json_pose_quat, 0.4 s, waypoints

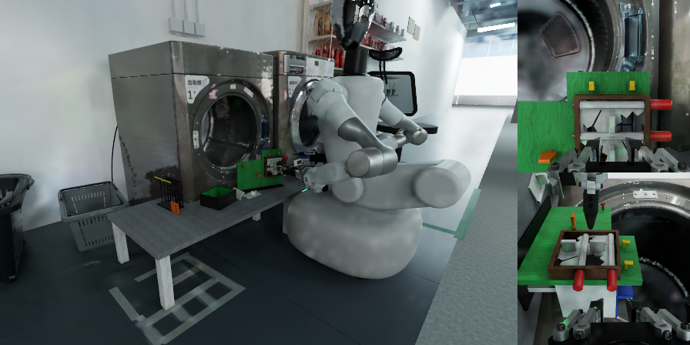R 306 -38 407, 81 58 -1, 0 1 100, 29. L 303 98 373, 94 -33 -9, -33 -95 1, 30. Camera -569 1156 758, 67 -68 -29, -71 -70 1
{"right": {"position": [0.306, -0.038, 0.407], "rotation": [0.327, 0.321, 0.632, 0.625], "gripper": 0.029}, "left": {"position": [0.303, 0.098, 0.373], "rotation": [0.115, 0.727, -0.120, 0.666], "gripper": 0.030}}

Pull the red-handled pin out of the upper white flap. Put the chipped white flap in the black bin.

{"right": {"position": [0.337, 0.003, 0.405], "rotation": [0.325, 0.323, 0.629, 0.628], "gripper": 0.027}, "left": {"position": [0.351, 0.083, 0.380], "rotation": [0.118, 0.727, -0.123, 0.665], "gripper": 0.029}}
